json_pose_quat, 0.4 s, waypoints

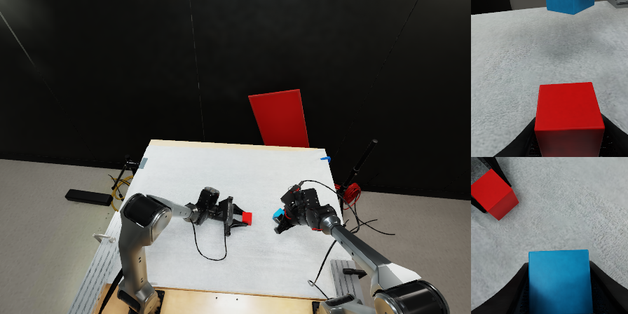R 286 -142 86, 38 39 -84, 73 -68 1, 37. L 301 -13 15, 1 -93 -36, -100 -1 -2, 37. Camera -121 18 880, 65 2 -76, 6 -100 3
{"right": {"position": [0.286, -0.142, 0.086], "rotation": [0.109, -0.879, -0.383, -0.262], "gripper": 0.037}, "left": {"position": [0.301, -0.013, 0.015], "rotation": [0.393, 0.582, -0.585, 0.406], "gripper": 0.037}}

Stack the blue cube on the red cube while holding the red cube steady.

{"right": {"position": [0.300, -0.100, 0.090], "rotation": [0.176, -0.759, -0.586, -0.221], "gripper": 0.025}, "left": {"rotation": [0.393, 0.582, -0.585, 0.405], "gripper": 0.025}}
